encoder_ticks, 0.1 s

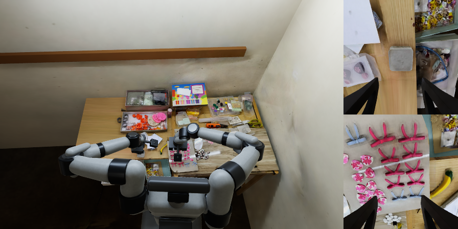R joints -60 36 -78 -108 -38 -23 -71, 338 -8 78, 0 0 -100, -1 100 0, 53. L joints -50 69 -74 -128 -8 48 -54, 331 214 69, 0 1 -100, -100 1 0, 53. Camera -156 19 1202, 55 1 -84, 5 -100 1
1370,2461,1158,825,1611,1788,1243,53,1481,2837,1201,594,1953,2591,1431,53

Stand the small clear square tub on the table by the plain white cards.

done
